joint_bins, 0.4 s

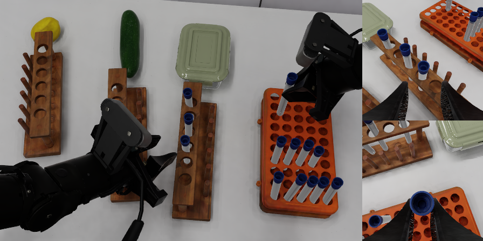R joints -3 110 -81 39 60 -88, 402 -169 166, 15 55 -82, 96 -29 -2, 11. L joints -45 89 -35 -5 -16 5, 283 32 151, 59 -57 -58, -69 -72 0, 29. Camera 11 -25 739, 49 5 -87, 9 -100 0

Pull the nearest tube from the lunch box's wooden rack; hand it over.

128 131 134 132 121 121 0 128 139 124 130 118 127 77
